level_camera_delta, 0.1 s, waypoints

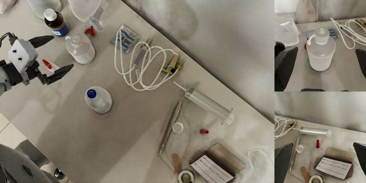R 140 570 -113, 32 30 90, 93 6 -35, 82. L -193 628 201, 76 37 53, 57 -1 -82, 82. Camera 746, -1 99 17, 100 1 0

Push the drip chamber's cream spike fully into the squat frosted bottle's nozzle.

L519530521498501502500
